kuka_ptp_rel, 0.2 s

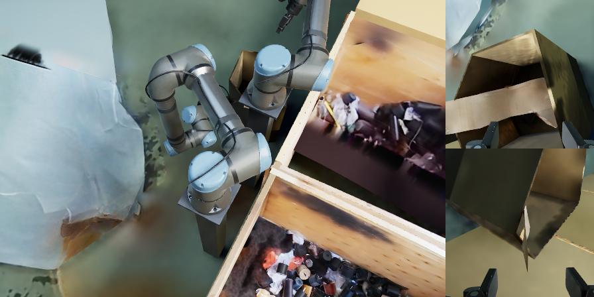R joints -305 -182 -100 22 36 -32, -174 323 560, 37 73 -57, -5 63 77, 70. L joints 18 -171 -59 -70 112 -74, -169 847 602, -23 -54 -81, 1 83 -55, 66. Camera 238 -588 2197, -20 38 -90, 89 46 0

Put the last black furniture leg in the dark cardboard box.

END
